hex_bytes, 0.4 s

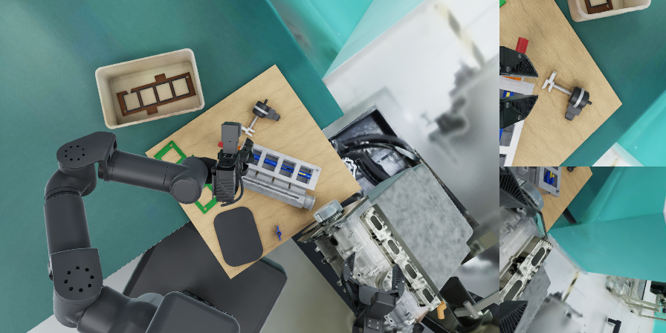R 328 1261 -170, 24 57 79, 96 -2 -27, 108. L -25 1362 131, 15 87 47, 99 -12 -9, 25. Camera 1532, 0 100 5, 100 0 0

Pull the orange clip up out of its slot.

8008008008008008000007707AC7CD7B98CE9B4C71
